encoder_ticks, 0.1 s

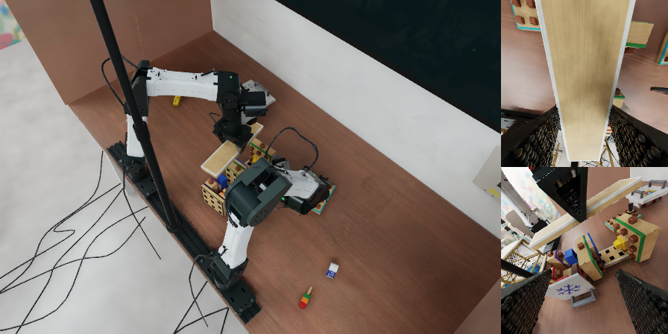R joints -2 104 58 -62 -70 -83, 263 -98 139, -7 94 -33, 91 -8 -41, 90. L joints -38 106 96 -81 0 -51, 272 43 177, 1 0 -100, 23 -97 0, 63. Camera -168 -549 1070, 38 44 -81, 76 -65 0
2025,3230,2709,1339,1252,1103,90,1619,3251,3144,1128,2045,1463,63

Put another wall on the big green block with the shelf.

2030,3231,2718,1335,1245,1093,91,1595,3254,3162,1125,2052,1479,22
